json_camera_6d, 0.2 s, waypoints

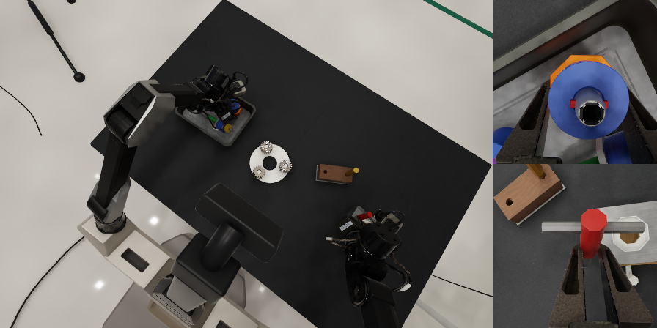R 309 155 684, 38 -36 85, 72 69 -3, 15. L -49 -195 891, 45 -2 89, 43 88 -20, 50. Camera 855, 0 -22 -98
{"right": {"position": [0.309, 0.155, 0.684], "rotation": [0.578, -0.628, -0.521, 0.721, 0.692, -0.033], "gripper": 0.015}, "left": {"position": [-0.049, -0.195, 0.891], "rotation": [0.781, -0.478, -0.401, 0.434, 0.878, -0.200], "gripper": 0.050}}

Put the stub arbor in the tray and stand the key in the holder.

{"right": {"position": [0.309, 0.155, 0.684], "rotation": [0.579, -0.628, -0.520, 0.721, 0.692, -0.034], "gripper": 0.000}, "left": {"position": [-0.052, -0.192, 0.901], "rotation": [0.787, -0.479, -0.390, 0.434, 0.878, -0.203], "gripper": 0.009}}
